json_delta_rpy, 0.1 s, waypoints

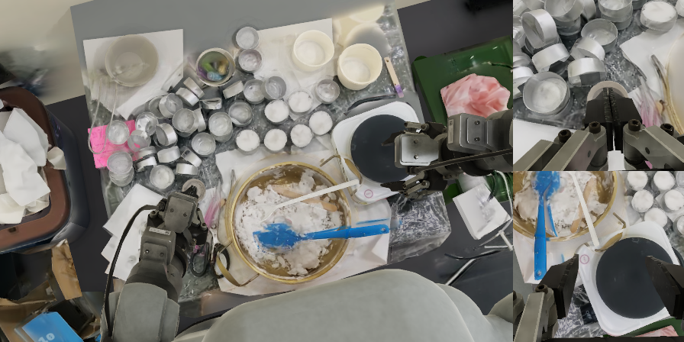R 253 -195 148, 14 46 -88, 97 -24 3, 60. L 295 95 30, 60 -29 -75, -44 -90 0, 1. Camera 113 32 1289, 15 -3 -99, -22 -98 0

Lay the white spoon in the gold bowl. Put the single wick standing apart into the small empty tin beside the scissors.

{"right": {"position": {"x": 0.3, "y": -0.1, "z": 0.3}, "rotation": {"roll": 0.0, "pitch": 0.0, "yaw": 0.1}}, "left": {"position": {"x": 0.7, "y": -0.8, "z": -4.9}, "rotation": {"roll": -0.1, "pitch": -0.1, "yaw": 0.1}, "grip": 0.00}}
